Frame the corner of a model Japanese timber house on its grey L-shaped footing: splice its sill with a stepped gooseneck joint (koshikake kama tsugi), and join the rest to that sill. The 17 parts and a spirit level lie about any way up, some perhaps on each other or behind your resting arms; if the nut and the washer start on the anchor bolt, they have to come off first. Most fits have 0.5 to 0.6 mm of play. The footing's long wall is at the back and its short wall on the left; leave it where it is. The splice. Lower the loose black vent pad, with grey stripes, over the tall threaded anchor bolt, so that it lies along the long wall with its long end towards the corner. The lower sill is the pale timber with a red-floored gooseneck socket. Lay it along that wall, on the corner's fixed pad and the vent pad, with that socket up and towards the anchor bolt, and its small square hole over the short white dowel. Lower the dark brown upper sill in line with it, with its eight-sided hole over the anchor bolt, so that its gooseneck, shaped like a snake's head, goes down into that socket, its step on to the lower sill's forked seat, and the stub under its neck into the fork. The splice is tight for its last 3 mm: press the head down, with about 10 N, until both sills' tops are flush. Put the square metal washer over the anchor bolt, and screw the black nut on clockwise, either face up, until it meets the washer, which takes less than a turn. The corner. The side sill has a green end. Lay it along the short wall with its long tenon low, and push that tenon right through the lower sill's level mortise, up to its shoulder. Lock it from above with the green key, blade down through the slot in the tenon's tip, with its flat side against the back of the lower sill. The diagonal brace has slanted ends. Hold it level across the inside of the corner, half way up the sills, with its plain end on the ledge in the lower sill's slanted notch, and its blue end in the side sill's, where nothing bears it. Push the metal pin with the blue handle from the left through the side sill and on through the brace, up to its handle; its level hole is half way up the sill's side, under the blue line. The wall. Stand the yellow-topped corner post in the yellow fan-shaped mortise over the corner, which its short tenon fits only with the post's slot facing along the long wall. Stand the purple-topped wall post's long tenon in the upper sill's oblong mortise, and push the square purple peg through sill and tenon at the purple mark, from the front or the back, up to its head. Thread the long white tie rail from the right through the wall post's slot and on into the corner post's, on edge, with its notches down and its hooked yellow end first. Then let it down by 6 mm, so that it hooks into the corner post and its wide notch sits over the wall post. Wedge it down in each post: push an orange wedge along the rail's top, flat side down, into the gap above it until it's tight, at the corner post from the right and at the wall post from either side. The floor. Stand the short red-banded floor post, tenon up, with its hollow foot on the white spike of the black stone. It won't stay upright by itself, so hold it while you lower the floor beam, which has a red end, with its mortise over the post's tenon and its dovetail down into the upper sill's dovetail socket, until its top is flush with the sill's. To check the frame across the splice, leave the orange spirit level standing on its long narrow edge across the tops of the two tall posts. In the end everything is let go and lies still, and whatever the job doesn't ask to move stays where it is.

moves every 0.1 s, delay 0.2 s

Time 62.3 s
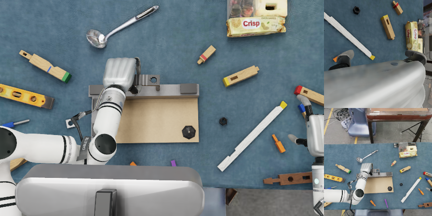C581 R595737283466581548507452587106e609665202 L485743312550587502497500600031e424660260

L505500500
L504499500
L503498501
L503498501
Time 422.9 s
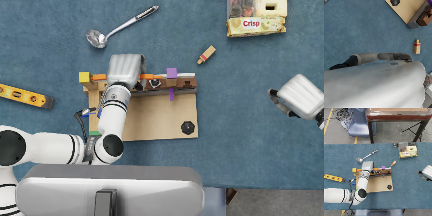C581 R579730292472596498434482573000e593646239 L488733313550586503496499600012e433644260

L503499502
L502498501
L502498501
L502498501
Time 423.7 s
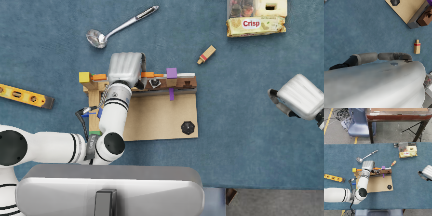C581 R579730292472596498434482573000e593646239 L489733313551586503496499600013e434645260

hold
L501502500500499500492
L503504499
L504504498
L504502499
L504501500
L504501500
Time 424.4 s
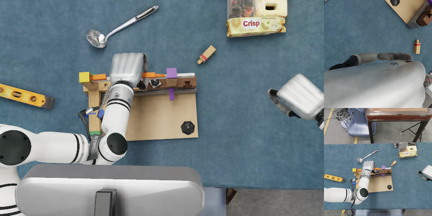C581 R579730292472596498434482573000e593646239 L490734313551586503495499600013e435645260

L504501500
L505501500
L505502499
L505502499
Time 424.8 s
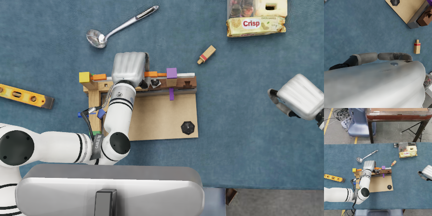C581 R579730292472596498434482573000e593646239 L492734314551586504495499600013e436646260

L505501499
L505501499
L505501500
L505500500
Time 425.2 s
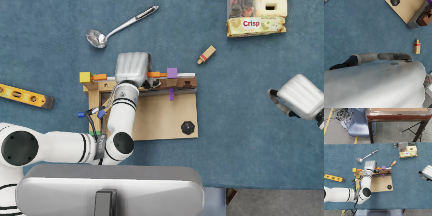C581 R579730292472596498434482573000e593646239 L493734314551586503495499600013e438646260

L505500499
L506500499
L506500500
L505500500
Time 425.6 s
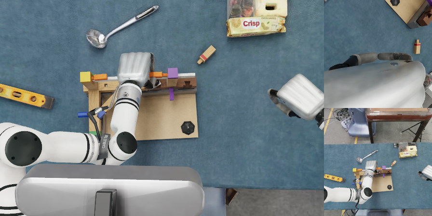C581 R579730292472596498434482573000e593646239 L495734314551586503495499600013e439646260

L505500500
L506500500
L506500500
L505500499
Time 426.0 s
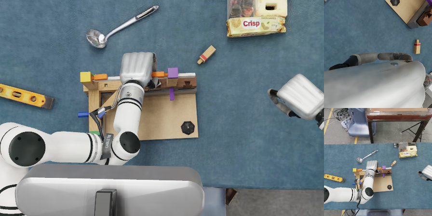C581 R579730292472596498434482573000e593646239 L497734314550586503495499600013e440647260

L504500499
L504500499
L504500498
L504500498
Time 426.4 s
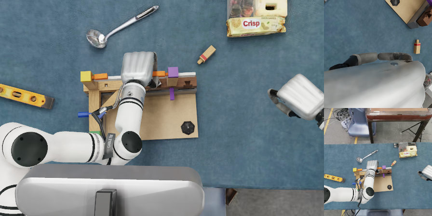C581 R579730292472596498434482573000e593646239 L497734314550586504494499600013e441647260

L500500500500500500492
hold
hold
hold
L500500500500500500514
L500500500500500500506
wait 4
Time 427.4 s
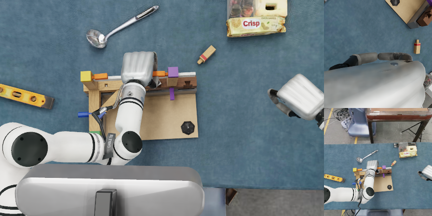C581 R579730292472596498434482573000e593646239 L497734314550586504494499600013e441647260

L500499500500500500515
L499497500500500500515
L497492500500500500510
L495488500500500500505
L493475500
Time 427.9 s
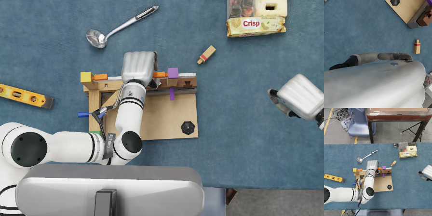C581 R579730292472596498434482573000e593646239 L497733314550586504494499600022e441646260

L492465500
L495475501
L498492500
L498502498
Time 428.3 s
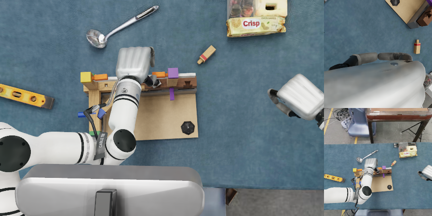C581 R579730292472596498434482573000e593646239 L495722315551586504495498600023e437639258

L498501500
L498501500
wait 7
R506503500500503499540 L491500498501502501500
R511507501499506498540 L482500496501504502500
R519511501498510498534 L472499495502505502500
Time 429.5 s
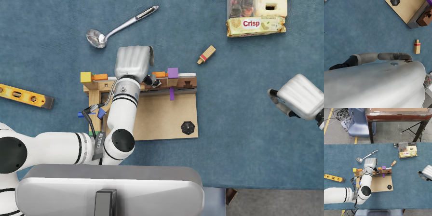C581 R579730292473596499434482573012e594646238 L494722314550587503496499600023e434637258

R524512501498512498514 L468499493503507502500
R523513501498512497508 L468500493503507502500
R522513501498512497500 L468500493503507502500
R523513501498512498500 L467499492503508502500
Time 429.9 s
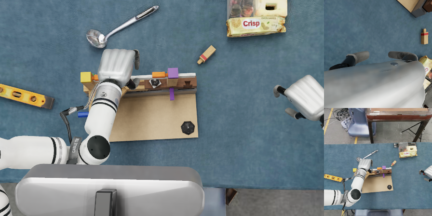C581 R587735293476597500445486583041e595646238 L481723311547588502504495600023e423635256

R525513502499513498500 L464500492503508502500
R515510501499508499500 L477499495502505501500
R514511500498508499500 L477500494502505502500
R519512501498511498500 L473499492503508502500
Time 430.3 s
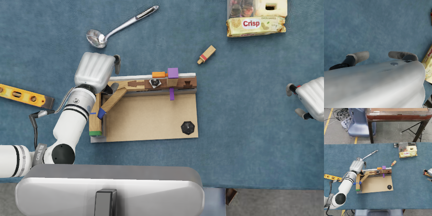C581 R595739294479598502457489590041e595647237 L469723308545589501513492599023e410634251

R523515501498513497500 L463501492503507502500
R514510500499508499500 L477500495502505501500
R514510500498508499500 L477500494502505502500
R519513502498511498500 L472499493503507502500
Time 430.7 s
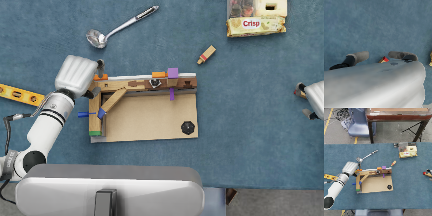C581 R603744295483598503470492595041e596648237 L457723305542591500522489597023e397633243

R523515502498513498500 L463500493503507503500
R513510500499508499500 L477499496502506502500
R515510500499508499500 L477499496502506502500
R518513501498511498500 L472498494503507502500
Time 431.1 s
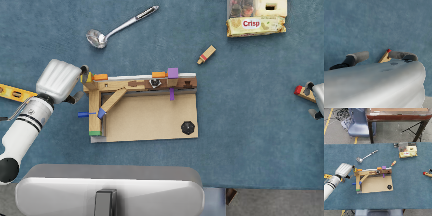C581 R610748296486599503483494598041e596650237 L447723302540592499530487594023e389633234

R523516501498513497500 L461501493504507504500
R513510501499508499500 L475500496503506503500
R513510501499508499500 L475500496503506504500
R520512502498511498500 L471498494503507503500
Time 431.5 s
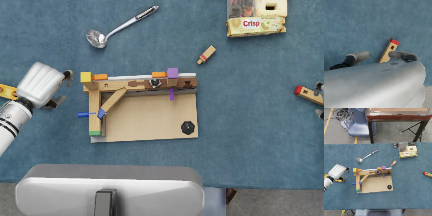C581 R618752296490599503497496600041e595652238 L436723299538592499539485591023e381634224

R523515501498513498500 L460502493504508505500
R514509502499508499500 L473501496504507505500
R513510502499508499500 L475502495503507504500
R519512502498511498500 L471502494503507502500
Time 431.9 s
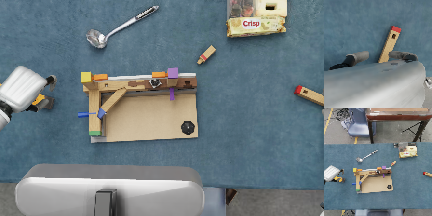C581 R626756297493600503511498599041e595655239 L425723296536593499547483587023e378635216

R522515502498512498500 L462505493504508505500
R513509502499507499500 L478502495503506503500
R512509502499507499500 L481506495502505502500
R515510501499509498500 L481508495502506501500
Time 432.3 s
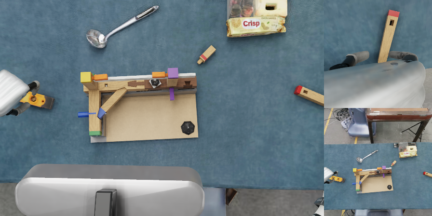C581 R633761298496600502524499597041e593659240 L413723294532595499555482582024e378634215

R514510502499508499500 L478511495501505502500
R510509502499507500500 L484508495501504501500
R508506501500505499500 L490506497501503501500
R504505500 L492506497
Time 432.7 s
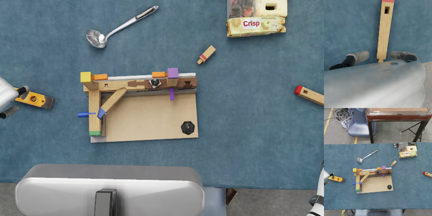C581 R639764298499600500534500594042e592663241 L405726292530596500561482577024e377638216

R503503501500502500500 L493505498501502500500
R503503500 L493506498
R502503500499502500500 L495505498500502500500
R502503500 L495505497
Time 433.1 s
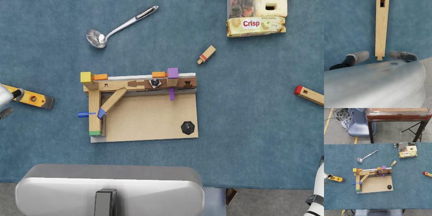C581 R641766299500600500538500592042e591665241 L400728291528596500563481575024e376641217

L497503499
R502502500500502500500
R503503499
R502503500
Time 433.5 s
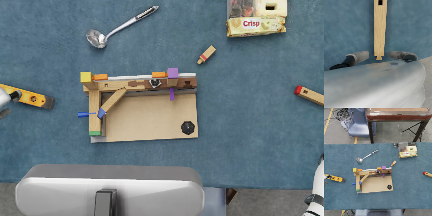C581 R642766299500600500540500592042e591665242 L399729291528596500564481575024e376643217

R501502500499501500500
R500502499
hold
hold
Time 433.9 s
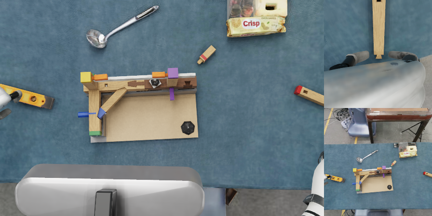C581 R643766299500600500541500591042e591666242 L399729291529596500564481575024e376643217

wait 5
R500509500
R500517500
R499519499
R500514500
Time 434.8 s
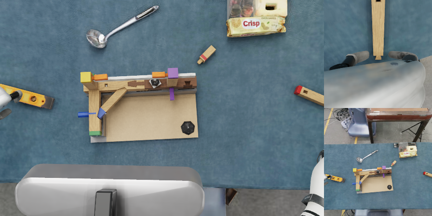C581 R643770299500600499541501591042e590669241 L399729291529596500564481574024e376643217

R500510501
R500509501
R499508501
R499507500
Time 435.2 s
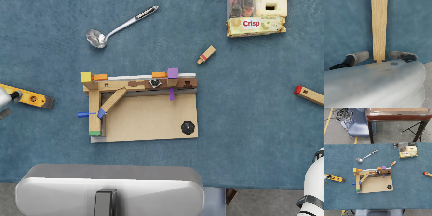C581 R643774299500600499541501591042e590675240 L399729291529596500564481574024e376643217

R499507500
R500506500501500500486
R500504500501500500486
R500502501501500500486
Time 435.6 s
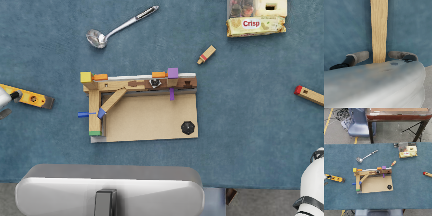C581 R643778299500600499542501591041e589678239 L399729291529596500564481574024e376643217

R500501502501500500493
R499501501500500501475
R499500500500500501478
R499500499500500500479
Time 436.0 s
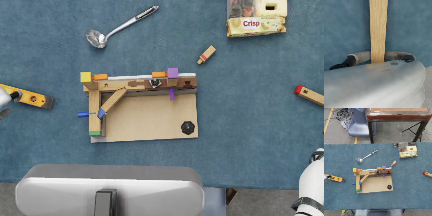C581 R643778299500600500542500591027e589680238 L399729291529596500564481574024e376643217

R500500499500500500479
R500500499499500500479
hold
hold
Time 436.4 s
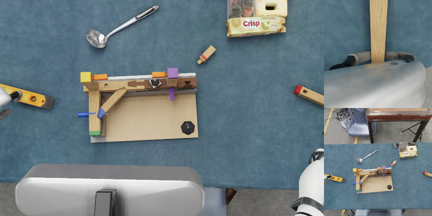C581 R643778299500600500541500591026e589680238 L399729291529596500564481574024e376643217

hold
hold
R500492499 L504499499498499499516
R500485499 L508497498496497497516
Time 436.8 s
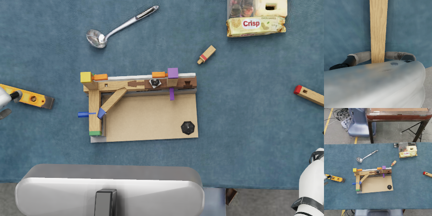C581 R643778299500600500541500591026e589678239 L399729291529596500564481574024e376642217

R499471504501499499490 L514493497493493495510
R497460509502497498490 L518492496491490493500
R499469508502497499490 L513494498494494495500
R492475509500494498490 L510495498494494496500
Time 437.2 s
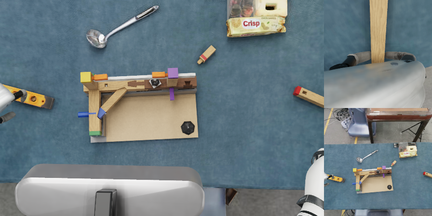C581 R641773298499600498540502592026e590671241 L404728289535594495558483580036e377639217

R483475511499490497490 L512494497493493495500
R478468518500488497490 L516492497492492494500
R489478511501493498490 L509495498495495497500
R489479511501493498490 L508496498495495497500
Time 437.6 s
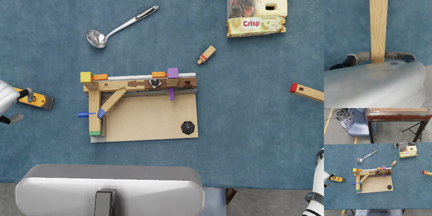C581 R634763301501600496530503595026e590661244 L410726288543590489549487586036e378634217

R483476511499491497490 L511496497493493495500
R478469517500488497490 L515494497493492494500
R486477513501492498490 L510496498495495497500
R486480511501492498490 L511497498494495496500
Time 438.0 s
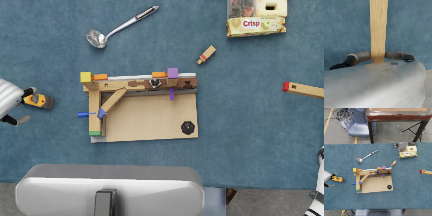C581 R625755306504600494516505599026e588651245 L416724287551585485539492592036e380630217

R479479511500489498490 L513497498493493495500
R474474515500487497490 L515497496492492495500
R485481511501492498490 L510498498495495497500
R483484509501492498490 L510499498495495496500
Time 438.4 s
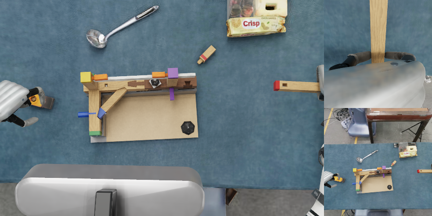C581 R618749309507600494504506600026e586645246 L420723286557580482532498595036e381628217

R476483509501490498490 L513500497493493494500
R469479514502487498490 L517499497492492494500
R482485510502492499490 L510499498495495497500
R481486510501492499490 L510499498495495496500
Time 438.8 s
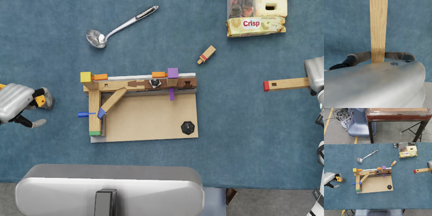C581 R608744311510599494490507599026e584639246 L425723285564574481524504597036e382626217

R475483510501489499490 L513500497493493495500
R469480513502486499490 L517499496492492494500
R482485509502492499490e492491502 L510499498495495496500
R480486508502492499490e491491502 L510500498495495496500
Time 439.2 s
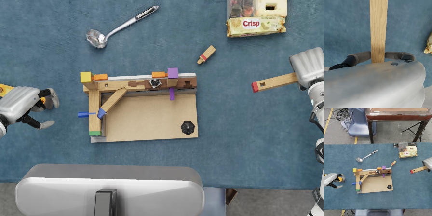C581 R596739314512599495473508596026e581635246 L431723284572567481515513598036e383626218

R473486506502489499490 L514501497493493495500
R466484507502486499490 L519501495491493493500
R466484506503487499490 L519501495491492493500
R465485505503487500490 L518502495491492494500
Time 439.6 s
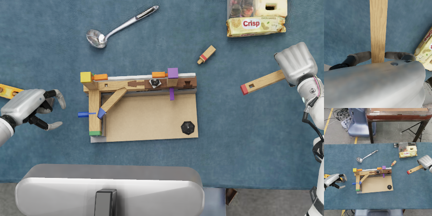C581 R586735316514599498459508591026e578631246 L436723283578560481507521598036e384625220

R465486504503486500490 L519503495490491493500
R465485504503486500490 L518504495491492493500
R464485503503487500490 L518503495491492493500
R464485504503487500490 L517503495491492493500
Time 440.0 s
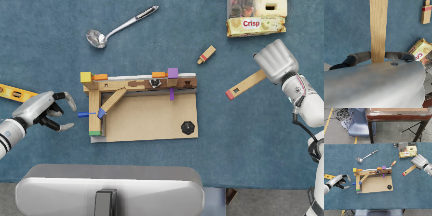C581 R573732316515599502445507583026e576629246 L443723282584551484500530595036e386625223

R465487501503486500490 L518502495491492493500
R465488498504486500490 L519503494491492493500
R466489496504487501490 L518503495491492494500
R465490495503487501490 L517504495491492494500
